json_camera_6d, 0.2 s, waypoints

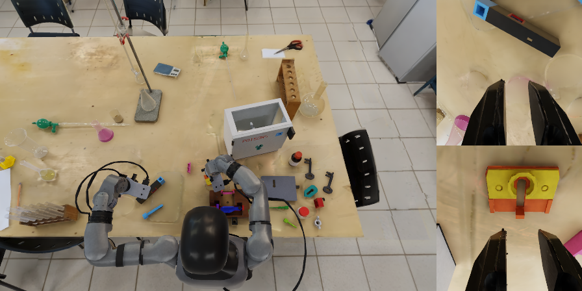R -31 119 1024, -8 21 97, -93 32 -15, 27. L -330 159 897, 3 19 98, -31 93 -17, 19. Camera 1024, -1 -44 -90
{"right": {"position": [-0.031, 0.119, 1.024], "rotation": [0.345, 0.924, -0.167, -0.935, 0.323, -0.147], "gripper": 0.027}, "left": {"position": [-0.330, 0.159, 0.897], "rotation": [0.949, 0.301, -0.092, -0.313, 0.934, -0.173], "gripper": 0.019}}

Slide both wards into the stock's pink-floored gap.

{"right": {"position": [-0.032, 0.122, 1.035], "rotation": [0.346, 0.923, -0.171, -0.935, 0.322, -0.149], "gripper": 0.026}, "left": {"position": [-0.330, 0.159, 0.897], "rotation": [0.949, 0.301, -0.092, -0.313, 0.934, -0.173], "gripper": 0.018}}
